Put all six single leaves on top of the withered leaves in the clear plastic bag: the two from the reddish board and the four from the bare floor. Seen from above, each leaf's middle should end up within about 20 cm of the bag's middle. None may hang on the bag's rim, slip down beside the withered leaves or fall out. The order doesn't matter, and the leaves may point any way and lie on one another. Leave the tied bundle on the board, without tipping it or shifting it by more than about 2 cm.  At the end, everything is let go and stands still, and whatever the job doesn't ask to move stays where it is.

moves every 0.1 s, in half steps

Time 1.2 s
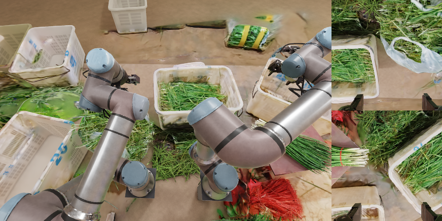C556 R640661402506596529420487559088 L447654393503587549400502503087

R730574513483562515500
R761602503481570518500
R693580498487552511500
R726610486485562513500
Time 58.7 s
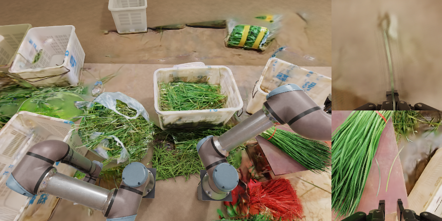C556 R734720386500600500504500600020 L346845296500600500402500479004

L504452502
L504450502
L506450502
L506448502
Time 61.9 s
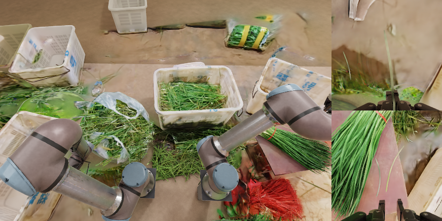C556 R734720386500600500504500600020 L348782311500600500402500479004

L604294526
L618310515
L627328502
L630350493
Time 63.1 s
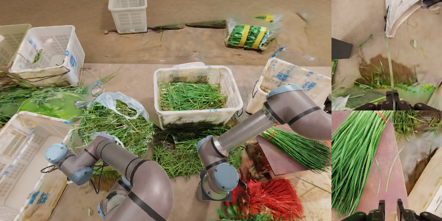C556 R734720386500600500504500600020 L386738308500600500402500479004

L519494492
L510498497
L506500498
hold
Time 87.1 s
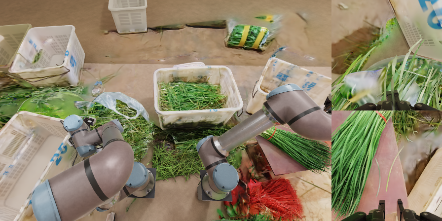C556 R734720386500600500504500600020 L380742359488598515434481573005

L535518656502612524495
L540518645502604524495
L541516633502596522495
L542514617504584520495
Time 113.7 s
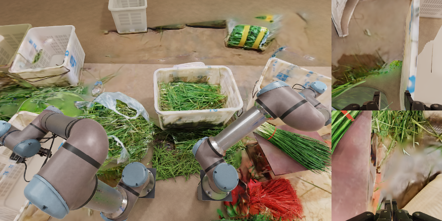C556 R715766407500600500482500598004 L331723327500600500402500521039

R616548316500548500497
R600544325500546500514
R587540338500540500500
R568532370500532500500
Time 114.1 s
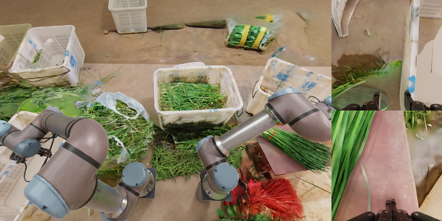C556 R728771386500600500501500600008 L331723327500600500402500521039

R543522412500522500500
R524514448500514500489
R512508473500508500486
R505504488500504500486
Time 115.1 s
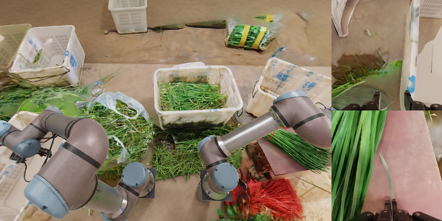C556 R732774378500600500509500600004 L331723327500600500402500522039

L499498582500530494500
L501498636501550488500
L510498694501570484500
L526498747502590480500
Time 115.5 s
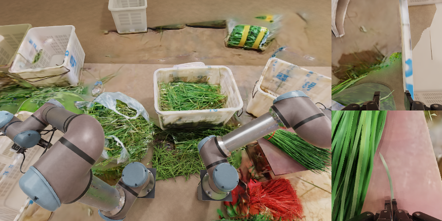C556 R732774378500600500509500600004 L331722342504600500408504539039

L525500707503574482500
L548502741502586480500
L576504773502600476500
L568504723502582480500
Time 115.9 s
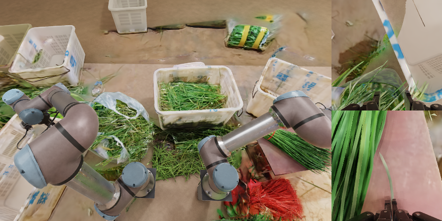C556 R732774378500600500509500600004 L336722371512599498429510569039

L601508761504598476500
L582508692503572482500
L621510733504590478500
L599510677503568484500
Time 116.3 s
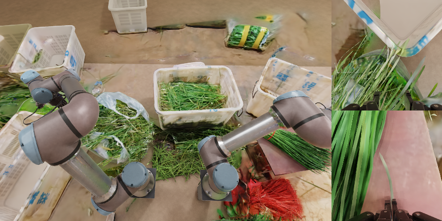C556 R732774378500600500509500600004 L347723398520598494459514590039

L646514719502588478500
L618512667503568482500
L669516705502586476500
L635514656503566482500
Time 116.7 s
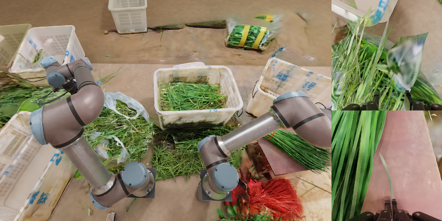C556 R732774378500600500509500600004 L362724421525596487491515598039

L686518686502584476500
L648516639501564482500
L698520663502582476500
L741526671502592470500
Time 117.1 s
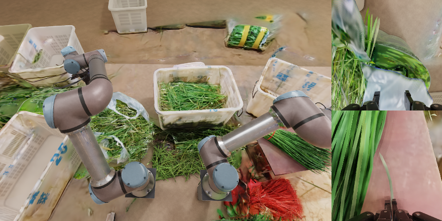C556 R732774378500600500509500600004 L382726440528594480523514596039

L704522638500576476500
L734526638500582472500
L747528624500584472500
L698524592500566478500
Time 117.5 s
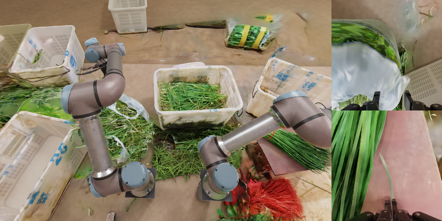C556 R732774378500600500509500600004 L410729458530591470556509583039

L705524584500566476500
L696524566500560478500
L681522556498554480500
L646518540499544484500
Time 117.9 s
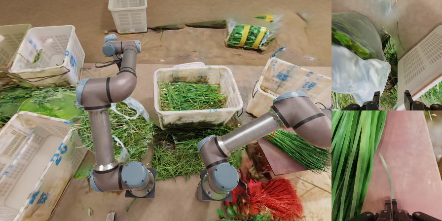C556 R732774378500600500509500600004 L433731466529588462575503566039

L600514526499530488500
L559510515499518492500
L533506507500510496500
L516504503
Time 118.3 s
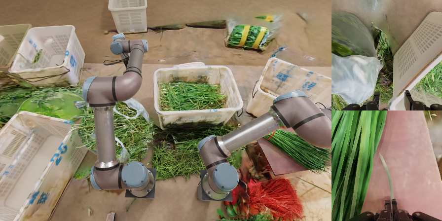C556 R732774378500600500509500600004 L442732469529587459581500558039

L508504501
L504504502
L502504502
hold
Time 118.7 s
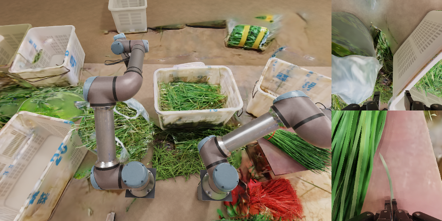C556 R732774378500600500509500600004 L443733469529587459582500557039

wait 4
L497524508
L490596531
L480698556502498502500
L470810573504496504500
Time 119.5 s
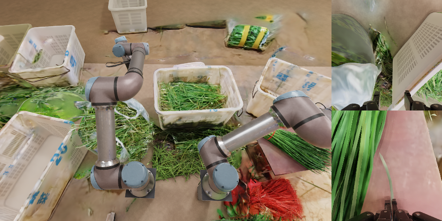C556 R732774378500600500509500600004 L442743472529587459582500557039

L473774560504498504500
L479708542
L475756532504498504500
L470822521506496504500
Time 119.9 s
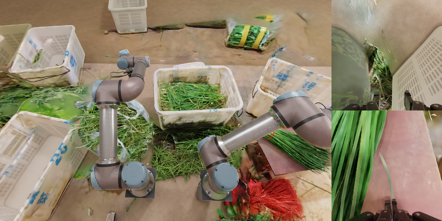C556 R732774378500600500509500600004 L440775479528588461582500558039

L473780514504498504500
L478712506
L477734492504498502500
L476744480
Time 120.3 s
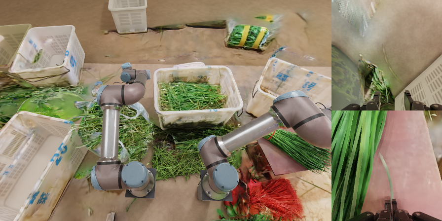C556 R732774378500600500509500600004 L437806480527589462581500559039

L480702482
L482674479502498502500
L489612485
L491568489
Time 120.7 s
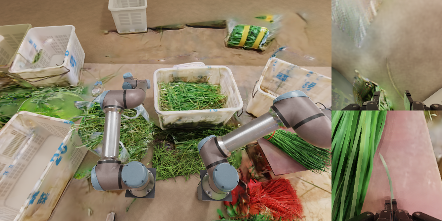C556 R732774378500600500509500600004 L435828477527589463581500559039

L496536494
L496518496
L498508498
L498504500
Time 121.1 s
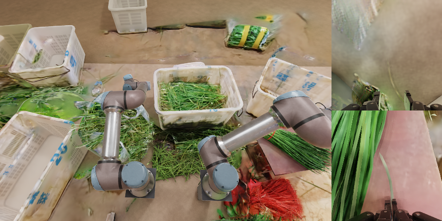C556 R732774378500600500509500600004 L435831477527589464581500559039

hold
hold
hold
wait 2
L504510496500500500480
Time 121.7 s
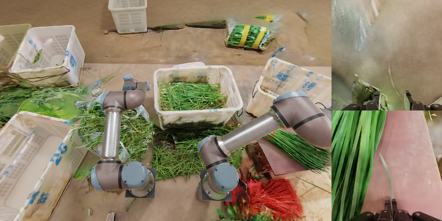C556 R732774378500600500509500600004 L434832477527589464580500559039

L507520491500500500480
L511530487500500500480
L515538483
L517534485500500500488
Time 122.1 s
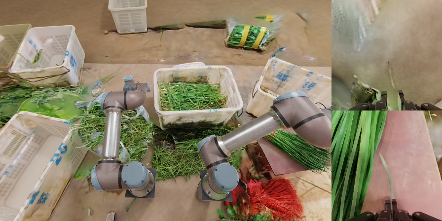C556 R732774378500600500509500600004 L435835476526589464580500560019

L517536483
L517538483
L517540483
L515536485
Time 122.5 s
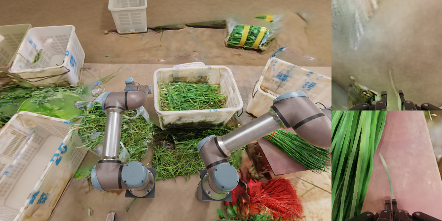C556 R732774378500600500509500600004 L436839474526589464580500560019

L517534485
L517534485
L519532482
L517528485
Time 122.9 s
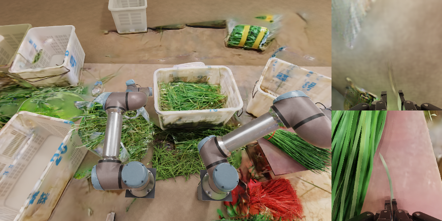C556 R732774378500600500509500600004 L438843472526590464580500560019

L517526485
L517524487
L515522487
L515522487
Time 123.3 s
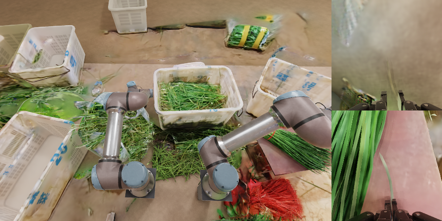C556 R732774378500600500509500600004 L440846471526590464580500560019

L515520489
L513518489
L513516491
L511514491
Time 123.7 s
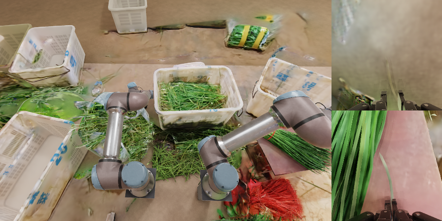C556 R732774378500600500509500600004 L441848469526590464580500560019

L511514491
L509514493
L509512493
L507510493
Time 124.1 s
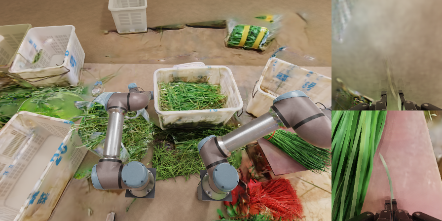C556 R732774378500600500509500600004 L442850469526590464580500560019

L508508495
L508508495
L506508496
L506508496
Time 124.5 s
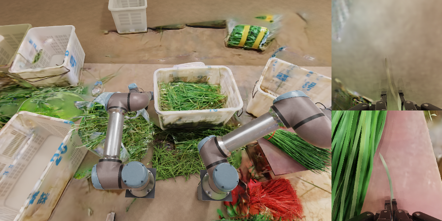C556 R732774378500600500509500600004 L442850468526590464580500560019

L506508496
L506508496
L506508496
L506508496
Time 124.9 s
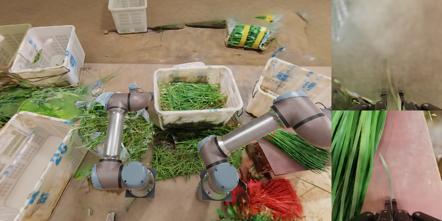C556 R732774378500600500509500600004 L442851468526590464580500560019

L506508496
L505510494
L505510494
L505510494
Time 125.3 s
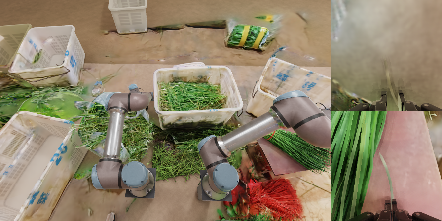C556 R732774378500600500509500600004 L443852468526590464580500560019

L505510494
L505508494
L504506494
L502506494
